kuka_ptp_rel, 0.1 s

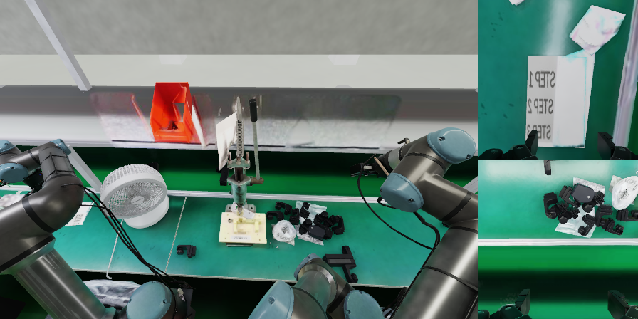R joints 44 -127 111 -95 -69 -42, 375 -387 425, 49 1 -87, 0 100 1, 88. L joints 138 -48 56 -98 -90 130, 417 991 164, 0 0 -100, 99 14 0, 71. Camera -102 28 963, 70 5 -71, 5 -100 -2

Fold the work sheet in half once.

L: PTP_REL {A1 0.03, A2 -0.40, A3 0.28, A4 0.10, A5 0.00, A6 0.03}
L: GRIP(87.6)
